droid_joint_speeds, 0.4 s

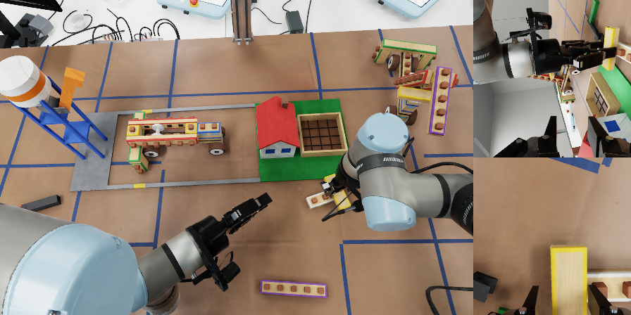R joints 88 -79 127 -137 -90 160, 443 -252 36, -1 0 -100, -31 95 0, 47. L joints -106 -125 -146 76 52 105, 374 -45 185, 56 -80 -20, -3 22 -97, 32. Camera 192 -19 828, 41 5 -91, 0 -100 -5

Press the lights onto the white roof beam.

[0.02, -0.03, 0.02, -0.02, 0.00, -0.01, 0.92, 0.00, 0.00, 0.00, 0.00, 0.00, 0.00, 0.64]
